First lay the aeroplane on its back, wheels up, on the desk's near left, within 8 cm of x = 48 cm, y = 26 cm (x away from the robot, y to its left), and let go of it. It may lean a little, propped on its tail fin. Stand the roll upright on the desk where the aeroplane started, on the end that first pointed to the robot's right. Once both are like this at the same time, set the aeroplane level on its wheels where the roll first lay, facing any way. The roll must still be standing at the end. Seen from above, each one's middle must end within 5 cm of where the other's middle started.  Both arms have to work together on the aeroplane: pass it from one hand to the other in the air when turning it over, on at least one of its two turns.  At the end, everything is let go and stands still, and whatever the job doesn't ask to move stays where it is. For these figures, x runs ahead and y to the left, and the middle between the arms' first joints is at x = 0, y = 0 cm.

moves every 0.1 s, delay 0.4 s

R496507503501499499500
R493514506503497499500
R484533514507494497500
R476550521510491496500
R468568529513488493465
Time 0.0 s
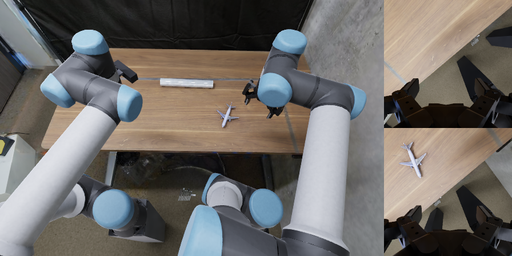C560 R560657361502600500575499434085 L435660360500600500576500435085

R463582535516486492465
R461592539517485490465
R462598541518484490490
R467601541517484489473
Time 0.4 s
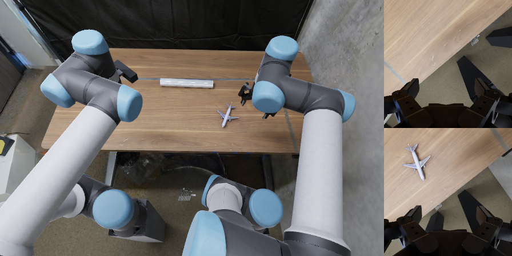C560 R558662363503600504577500436085 L435660360500600500576500435085

R472602540517484488488
R479594535515486489500
R486584531513488490500
R491564521509491493500
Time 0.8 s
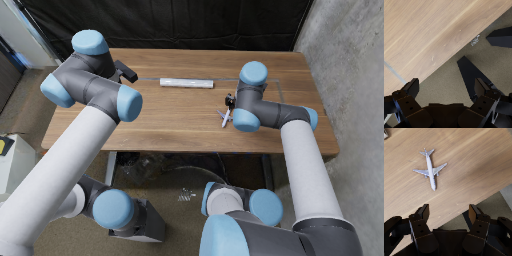C560 R549684374510597521585503448056 L435660360500600500576500435085

R495546514505494496500
R497529506503497498500
R499518502
R499510499
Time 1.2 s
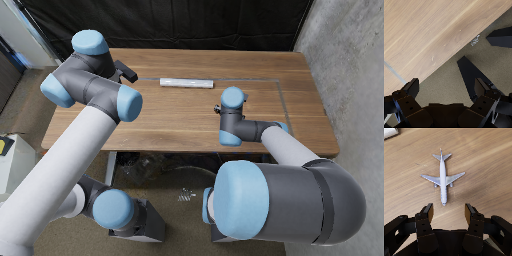C560 R543706384515592535591501458050 L435660360500600500576500435085

R499506498
R499504498
R499504497
R499503497
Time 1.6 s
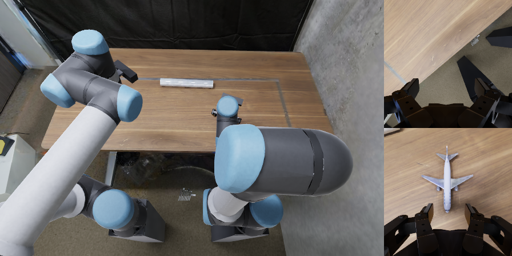C560 R542714387516590540592501462050 L435660360500600500576500435085

R500502498
hold
hold
hold
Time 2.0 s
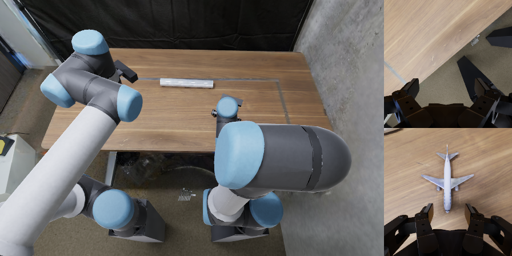C560 R542715387516590540592501462050 L435660360500600500576500435085

hold
R501504503
R501509505
R502520510
R504529515500499500500
R505535518
R506538520
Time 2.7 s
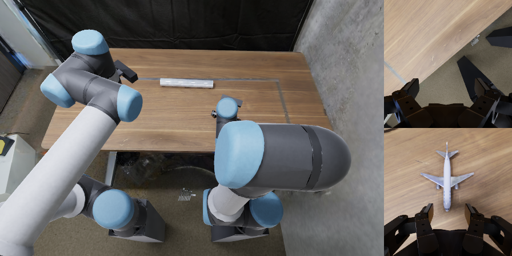C560 R542716387516591539592500462050 L435660360500600500576500435085

R505532518
R504526515
R503517511
R502511508
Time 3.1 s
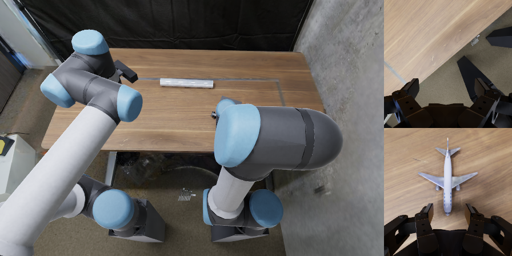C560 R543722389516591539593500462050 L435660360500600500576500435085

R502506505500500500460
R501503504500500500460
R501501503500500500460
R501500503
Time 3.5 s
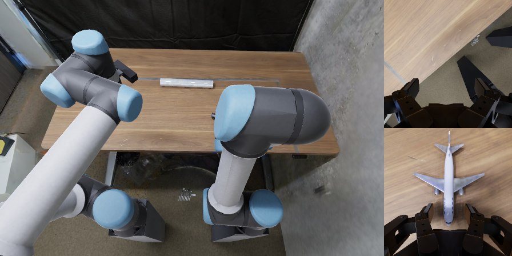C560 R544729393516591539593500463050 L435660360500600500576500435085

R501499503501500500460
R501499502501500500473
R501499502501500500485
R500499501500500500484
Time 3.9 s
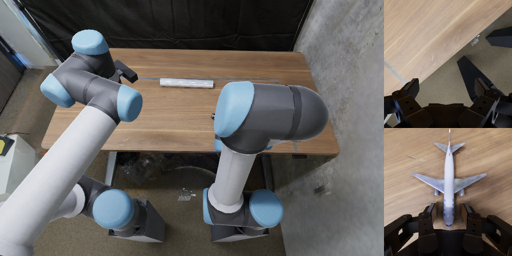C560 R544731393516591539593500463042 L435660360500600500576500435085

R500499501500500500484
hold
hold
hold
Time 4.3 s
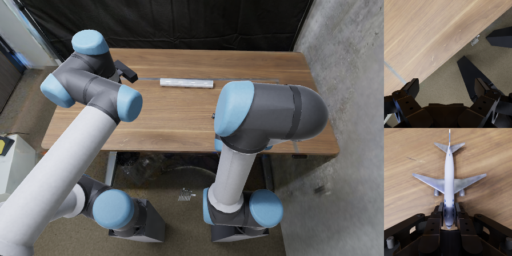C560 R544731394516591539593500463016 L435660360500600500576500435085

hold
R499492500
R498485500500501501490
R492467500500504509490
R487452501499507516490
R475437502498513528490 L500502504500502497500
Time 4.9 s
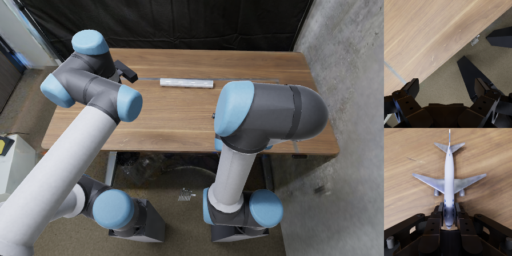C560 R544730394516591539593500463016 L435660360500600500576500435085

R466426503496517538490 L501504507500504495500
R453422504492522547490 L503511520500510486500
R442421505489524552490 L505517530500516479500
R432425506484526555490 L508525545501524469465
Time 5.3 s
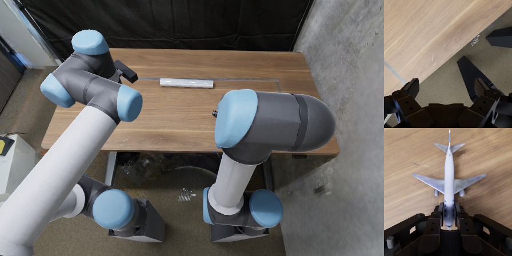C560 R543726394513591538592503461016 L435660360500600500576500435085

R425429507480526556490 L510530556503529461465
R419435508475525555490 L513535564506533455465
R415440508471524555490 L514536568510534451490
R411446509466522553490 L518537570514533449476
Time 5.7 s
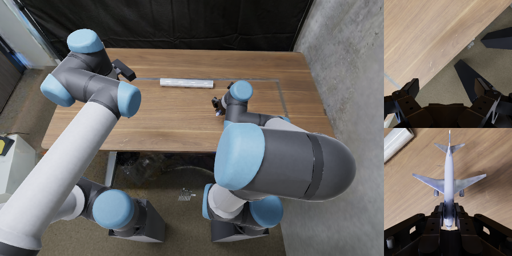C560 R532707395484593533577533445015 L436662363509600500570493429085

R409451510463520552490 L521538569517531447491
R407456510459516550490 L528538565521528447500
R405459510457513548490 L534539560523526446500
R412465510458509543490 L537535549524521450500
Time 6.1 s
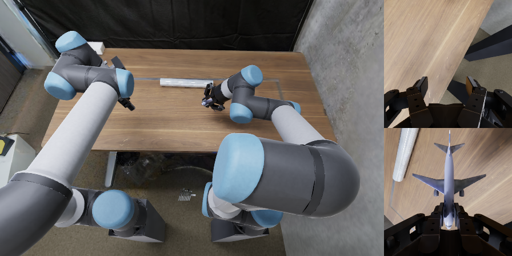C560 R515693396452585524548548427015 L438669375538593496548477415059

R420470509460507538490 L539531539523517455500
R438478507468504529490 L533523527519511465500
R454485505476502521490 L526517518514507474500
R471492503485501513490 L517510511509504484500
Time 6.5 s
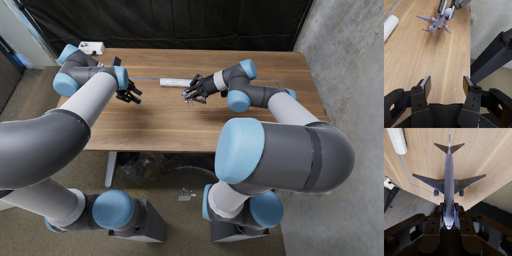C560 R490680398420559508514531406015 L445680392576565492508478403050

R483496502491500508490 L510506506505502491500
R491499501495500504490 L505504503503501495500
R495500501497500502490 L503502502
R497501500 L501501501
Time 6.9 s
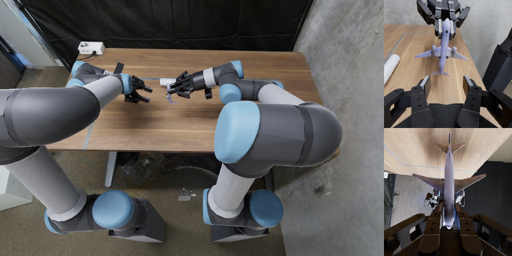C560 R474674399407537498505506400015 L453686400591539491493495400050

R498501500
hold
hold
hold
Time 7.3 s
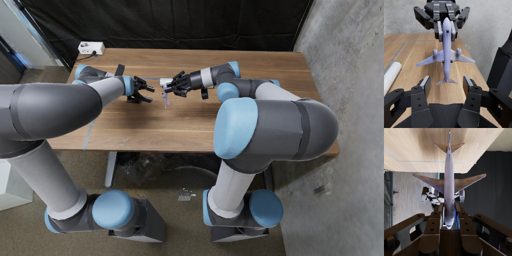C560 R471673400406533496504500400015 L455687401593534491491499400050

hold
hold
hold
L505502499
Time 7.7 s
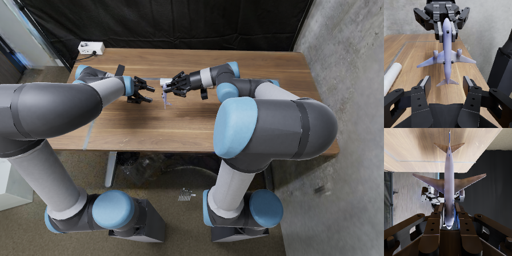C560 R471673400405532496504499400015 L455687401594534491491499400050

L510504499499501501500
L520508497
L529511496
L533513495499501502500
L535513495
L529511495
L523508496
L515506497
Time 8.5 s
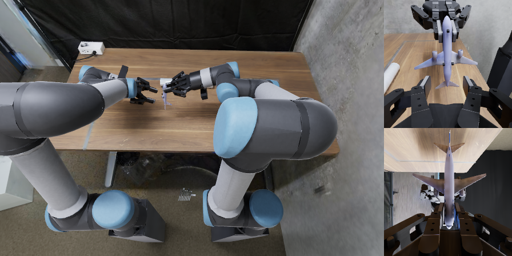C560 R471673400405532496504499400015 L459689401593534490490498400050

L509503498
L505502499500500500460
L503501499500500500460
L502501500500500500460
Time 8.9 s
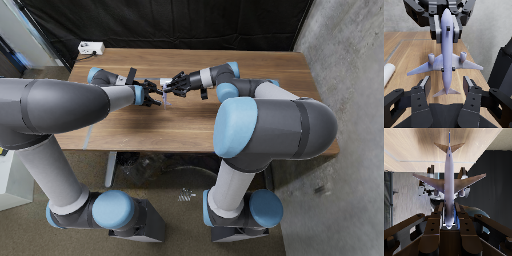C560 R471673400406532496504499400015 L466691400593536490490498401050

hold
L501500500500500500461
L500500500500500500476
L500500500500500500485
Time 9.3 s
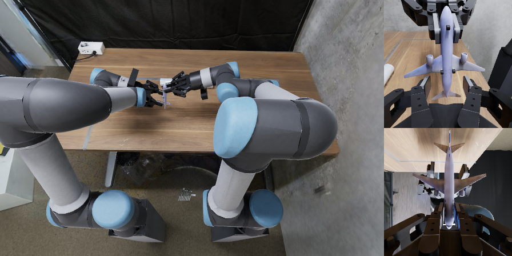C560 R471673400406532496504499400015 L468692400593536490490498401044

L500500500500500500484
L500500500500500500484
hold
R501500500500500500540
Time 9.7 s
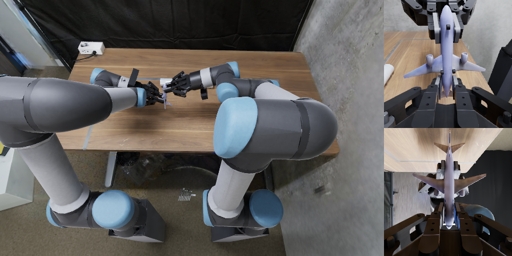C560 R471673400406533496504499400015 L468692400593536490490498401015

R501500500500500500540
R501500500500500500540
R501500500500500500540
R506499503500500498540 L499500500
R511499506500500496540
R519500517500500488536 L493499500501500504490
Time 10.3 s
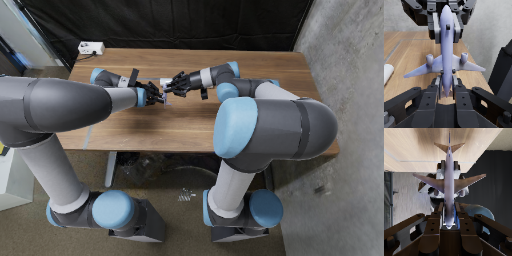C560 R471673400406532496504499400018 L469692400593536490490498401015

R526502528499500481530 L487499501503499508490
R527508543499500470528 L475500503508498518490
R527514556498500461518 L465500504512497527490
R522522566498501454505 L455504505516496537490
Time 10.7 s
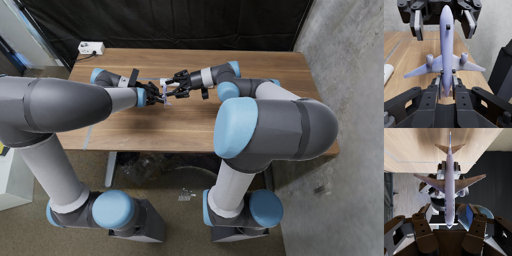C560 R472673400406534496504499400056 L469692399593536490490498401015

R516527573498501450500 L448507506519496544490
R511532576498502447500 L444512506520496549490
R506535577499502446500 L442516506521496552490
R503538577499502445500 L443520506520497554490
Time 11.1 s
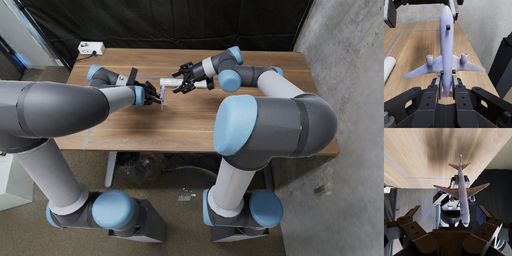C560 R478675409416553495505498400085 L464693399588548492491501400015

R501540575500502445500 L444523506520497555490
R500544573500502445500 L447527505518498556490
R500547570501502445500 L449529505517499556490
R502551564501502446500 L453533504516499556490
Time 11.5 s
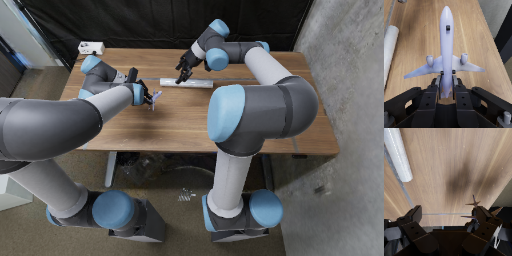C560 R481682427446584495502495400085 L451697400562578503491512401015

R504554559501502446500 L457535504515500556490
R506551547501501453500 L464538504513500551490
R507548537501501458500 L470539503511500546490
R505537524501500470500 L478536503508500535490
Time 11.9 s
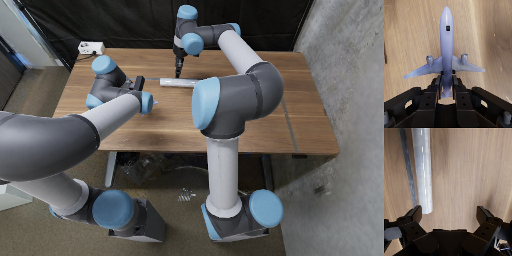C560 R482692444489599496498495400085 L438704400520597516485519403015

R504527515501500479500 L485533502506500525490
R501518508501500488500 L491524501504500515490
R500512504501500493500 L495517501502500508490
R499508502500500497500 L498510501501500504490
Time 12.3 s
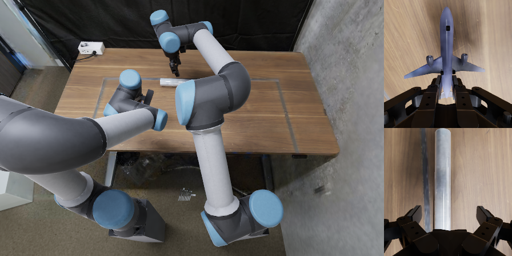C560 R483702456525597497496498400085 L430713401482595524477519405015

R498506500 L499505501
R498505500
R498504500
R498504500
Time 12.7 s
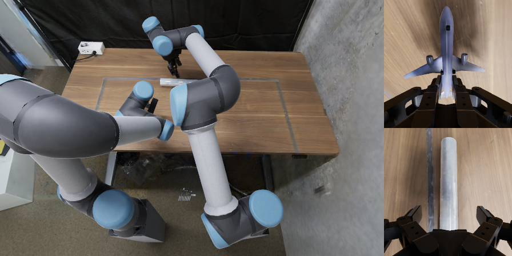C560 R484708459541591498495500400085 L426721401463589527473518405015

R498503500
R499502500
hold
hold
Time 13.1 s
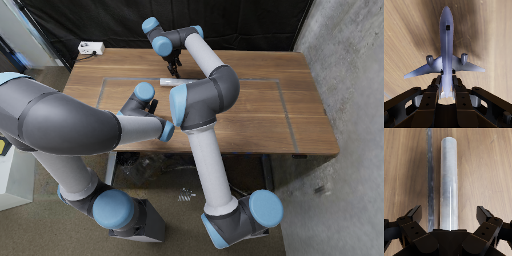C560 R484708459542591498495500400085 L426722401462588527473518405015

hold
hold
R502504500 L500502500
R505508500 L500505500
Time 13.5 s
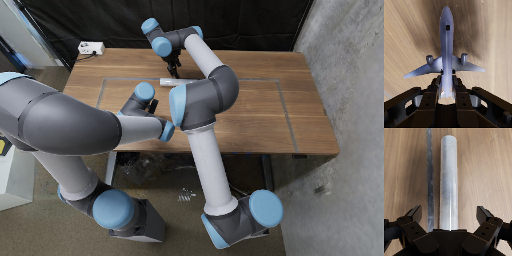C560 R484709459542591498496500400085 L426722401461588528473518405015

R510521499 L500510500
R515531499 L500514500500500501490
R520541498 L500516500
R524548498 L500516500
R523547498 L500513500
R522544498500500499500 L500509500
R518535498 L500506500
